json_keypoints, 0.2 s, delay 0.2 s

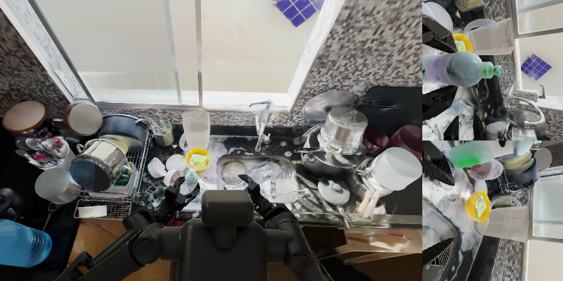R 359 -56 262, 70 62 -34, 66 -75 -1, 95. L 321 123 335, 82 -45 -35, -48 -88 1, 59. Camera -119 48 1413, 53 -1 -85, 2 -100 2
{"right": {"points": [274.7, -130.9, 303.3, 321.4, -13.2, 262.7, 397.1, -99.2, 262.1]}, "left": {"points": [222.3, 177.3, 376.7, 302.4, 88.8, 335.5, 339.9, 157.9, 334.8]}}

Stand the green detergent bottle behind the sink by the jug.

{"right": {"points": [279.9, -117.2, 303.3, 319.4, 3.1, 262.8, 400.2, -78.2, 262.2]}, "left": {"points": [268.4, 133.4, 376.1, 349.0, 52.2, 335.0, 371.5, 83.6, 335.2]}}
